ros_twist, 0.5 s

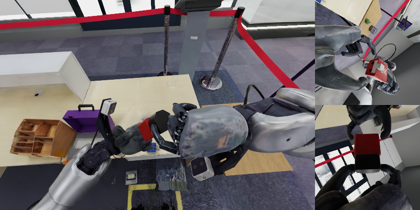R 339 -44 415, 69 68 -26, -55 72 43, 44, tips 73 91 130, 62 147 131, 38 110 68, 21 117 74, -1 120 70. L 357 6 347, -27 -61 75, -52 75 42, 66, tips 54 -71 138, 46 -161 139, 17 -116 74, -1 -125 83, -22 -128 77. Camera 227 -33 638, 58 1 -82, -3 -100 -3

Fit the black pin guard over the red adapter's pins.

right_twist: {linear: {x: -0.005, y: -0.116, z: -0.059}, angular: {x: -0.09, y: 0.13, z: -0.45}}
right_gripper: {position: 0.030}
right_thumb: {thumb_x: 0.000, thumb_y: 0.000, thumb_z: 0.000}
right_index: {index_x: 0.000, index_y: 0.000, index_z: 0.000}
right_middle: {middle_x: 0.000, middle_y: 0.000, middle_z: 0.000}
right_ring: {ring_x: 0.000, ring_y: 0.000, ring_z: 0.000}
right_little: {little_x: 0.000, little_y: 0.000, little_z: 0.000}
left_twist: {linear: {x: 0.007, y: 0.042, z: -0.060}, angular: {x: 0.37, y: -0.28, z: 0.06}}
left_gripper: {position: 0.070}
left_thumb: {thumb_x: 0.000, thumb_y: 0.000, thumb_z: 0.000}
left_index: {index_x: 0.000, index_y: 0.000, index_z: 0.000}
left_middle: {middle_x: 0.000, middle_y: 0.000, middle_z: 0.000}
left_ring: {ring_x: 0.000, ring_y: 0.000, ring_z: 0.000}
left_little: {little_x: 0.000, little_y: 0.000, little_z: 0.000}
